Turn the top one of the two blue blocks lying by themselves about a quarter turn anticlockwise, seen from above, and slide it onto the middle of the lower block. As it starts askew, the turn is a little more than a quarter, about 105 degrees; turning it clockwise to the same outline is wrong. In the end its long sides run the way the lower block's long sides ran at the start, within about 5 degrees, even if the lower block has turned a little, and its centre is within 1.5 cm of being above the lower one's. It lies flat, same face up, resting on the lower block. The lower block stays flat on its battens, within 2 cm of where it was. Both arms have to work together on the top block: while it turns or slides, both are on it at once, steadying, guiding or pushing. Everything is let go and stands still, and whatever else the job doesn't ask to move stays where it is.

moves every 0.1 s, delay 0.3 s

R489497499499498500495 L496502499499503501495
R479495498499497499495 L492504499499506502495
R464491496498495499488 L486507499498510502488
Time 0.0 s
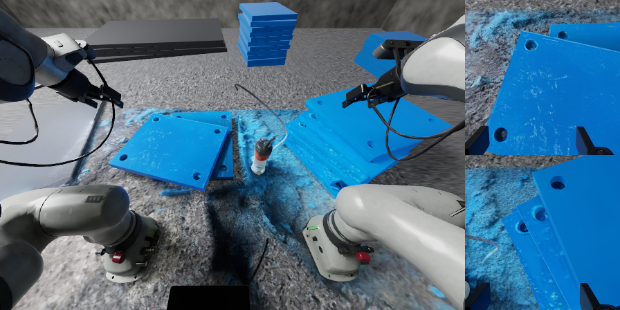C553 R608582363498589546600502501088e595533214 L390582362500589546600501499088e407533214

R458490493497494498492 L483509499498512502492
R445488490496492498482 L479512498497515503481
R438488489495491498488 L477513498496518504488
R435490487495491498479 L477515498496518504477
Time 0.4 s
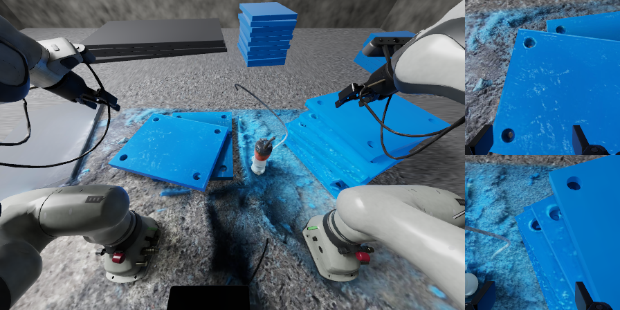C553 R598580362496590544600500507077e597533214 L386584362502590544599504488078e405532215

R437491487495491498488 L476515498496518504487
R437493485495491498478 L477516497497518504476
R437495483495491498488 L477516497497518504484
R437498482495491497476 L479517498496518504476
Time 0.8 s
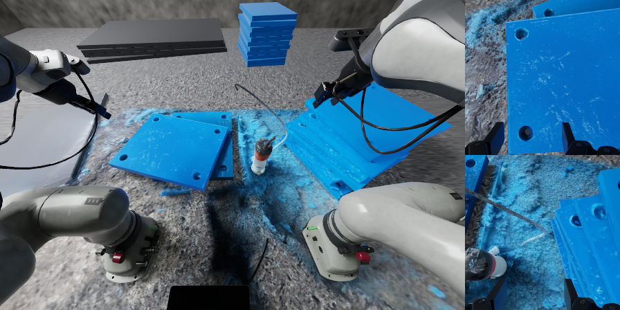C553 R572576357494593537598498521055e601531216 L377590361507592538592508463058e398529218

R437500481495491497486 L479518498496518505482
R438503480495492498475 L479519499496518505478
R439505479495492498485 L480520498497518504487
R440509478496491497475 L481521499496518504476
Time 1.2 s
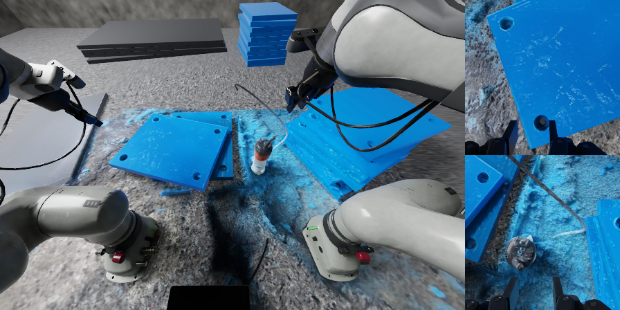C553 R545574349493595530593496536034e603526223 L368598359511595531578511438031e392526222

R439511477496491497483 L481521499496518504485
R440515477495491498490 L482522499496518504487
R441518478495491498500 L482522499497518504494
R443523478495491498500 L482523499497518504500
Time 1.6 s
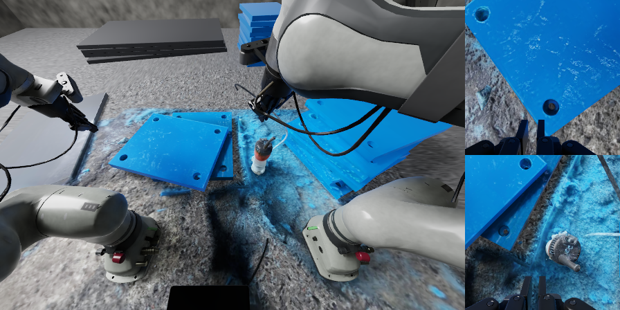C553 R519577339493597523587495549005e600519232 L359606358511597522557512419010e386522229

R445527477496491498500 L484524499497518505500
R448532477496491498500 L485525500497518505500
R450535479496491497500 L486525500497518504500
R454540482496491497500 L486525500497518504500
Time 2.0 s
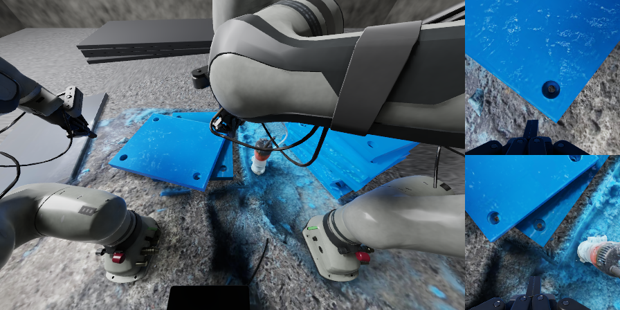C553 R495586329494599515579496561000e593512245 L352616357510598514532510406001e381519236

R456544484496491497500 L486525500497518505500
R461549485496491498500 L488526500496518505500
R463552485496491498500 L488527500496518504500
R470554490496492498500 L489526501497516504500
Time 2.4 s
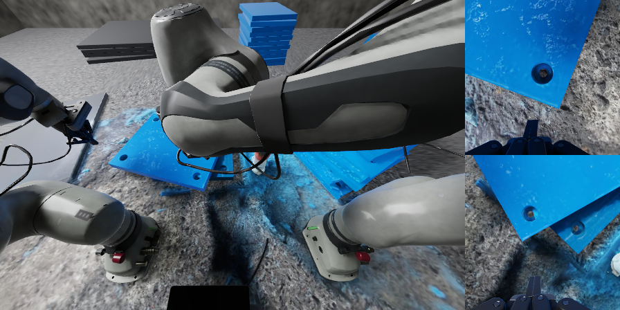C553 R475603319496600507569497572000e583509264 L347626356507600507504507400001e378516245

R473554491496492498500 L490525500498515504500
R480548494499496499500 L493523499499509502500
R484541496 L494520500
R490531497 L496515501
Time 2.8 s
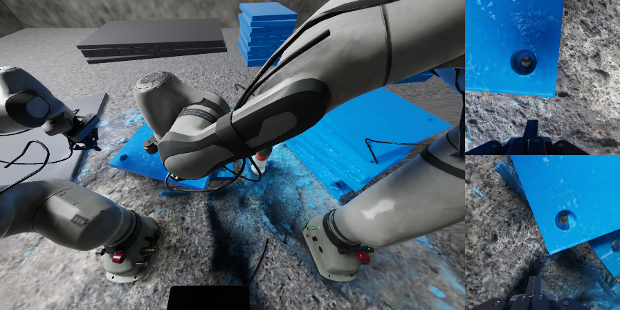C553 R462625313499600500558500581000e571512290 L342637356501600500478501402001e376513256

R492527498 L497513501
R494522501 L498510501
R494520500 L498509500
R496510500 L499505501
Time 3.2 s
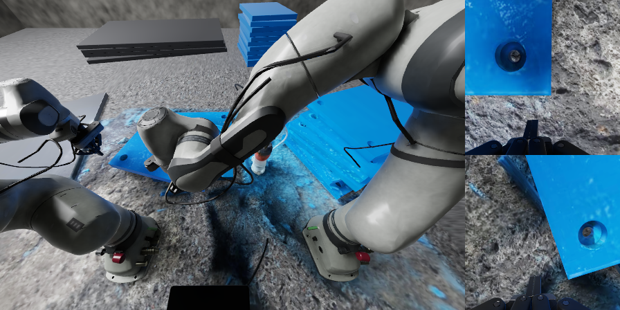C553 R456642310500600500557500582000e562520304 L340645355500600500473500404001e376512263

R498502501 L500502501
R499498502
hold
hold
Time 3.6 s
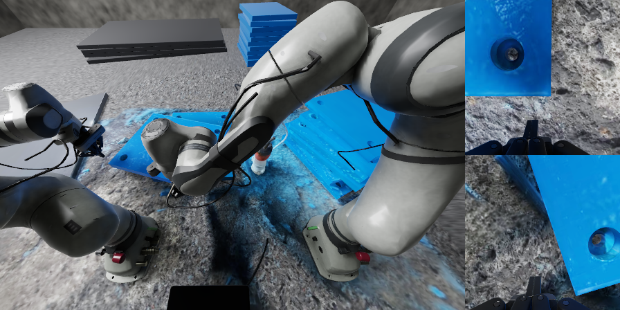C553 R455649310500600500557500582000e558523307 L340647356500600500473500404001e376511266

hold
R502504502 L502504502
R503507505 L503508504
R502516504 L502516504
R500522502 L501522502
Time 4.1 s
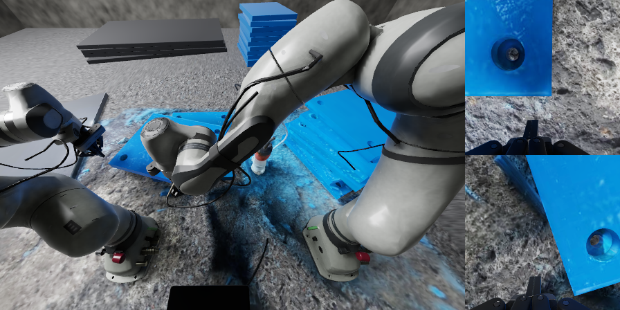C553 R455648311500600500557500582000e558523307 L340648356500600500473500404001e376511268

R499523501 L501523500
R499518502 L503519500
R500510505 L504512499
R500506505 L505507498
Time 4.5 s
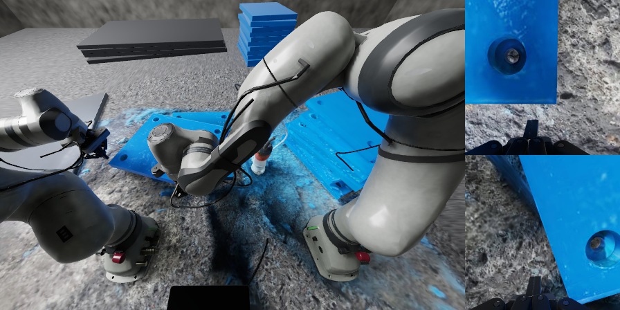C553 R456655312500600500557500582000e556525309 L341654357500600500473500404001e378510276

R500502506 L505503498
R500501505 L505501498
R500500503 L503500499
hold
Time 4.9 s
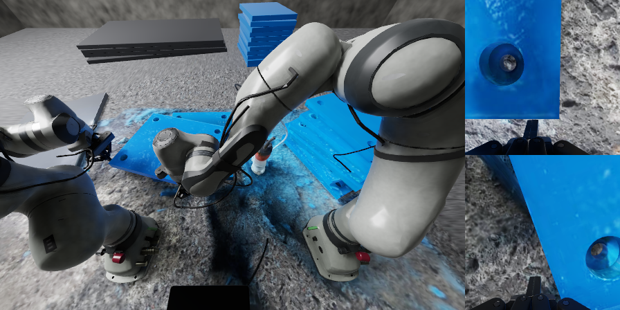C553 R456659314500600500557500582000e555527311 L342659356500600500473500404001e381510283

hold
hold
R500501503 L502502499
R502502506 L504503498
